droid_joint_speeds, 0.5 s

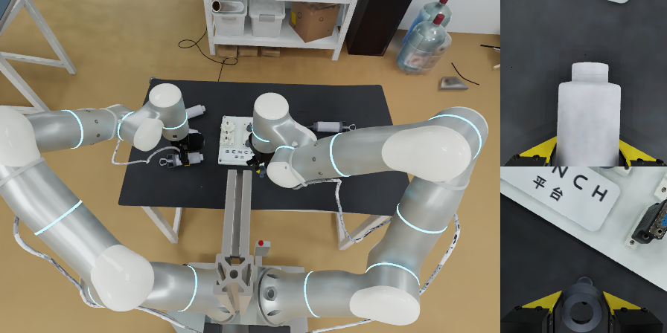R joints 56 -50 -22 127 -27 52 35, 451 -32 66, 0 1 -100, 50 -86 -1, 31. L joints -7 -32 18 107 51 40 49, 503 283 21, 0 0 -100, -98 -20 0, 43. Camera -95 20 1034, 49 0 -87, 4 -100 3

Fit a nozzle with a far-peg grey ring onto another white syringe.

[-0.06, -0.15, -0.05, 0.02, -0.06, 0.19, 0.03, 0.76, 0.00, 0.00, 0.00, 0.00, 0.00, 0.00, 0.00, 0.67]
